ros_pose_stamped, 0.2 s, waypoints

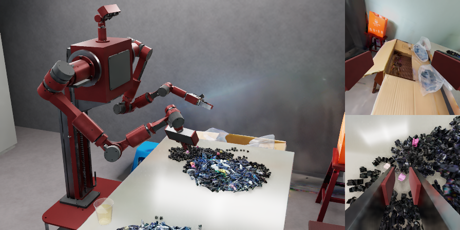R 460 -4 27, 13 49 -86, 96 -27 -1, 22. L 465 421 116, 94 0 -34, 10 -95 28, 92. Camera 983 -1680 849, -32 88 -34, 94 34 0
right_pose: {position: {x: 0.4604, y: -0.0037, z: 0.0272}, orientation: {x: -0.768, y: -0.582, z: -0.209, w: 0.164}}
right_gripper: {position: 0.0221}
left_pose: {position: {x: 0.4647, y: 0.4211, z: 0.1156}, orientation: {x: 0.810, y: 0.123, z: 0.567, w: 0.088}}
left_gripper: {position: 0.0918}

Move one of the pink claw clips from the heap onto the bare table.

right_pose: {position: {x: 0.4606, y: -0.0036, z: 0.0208}, orientation: {x: -0.769, y: -0.582, z: -0.209, w: 0.163}}
right_gripper: {position: 0.0204}
left_pose: {position: {x: 0.4647, y: 0.4211, z: 0.1156}, orientation: {x: 0.810, y: 0.123, z: 0.567, w: 0.087}}
left_gripper: {position: 0.0916}
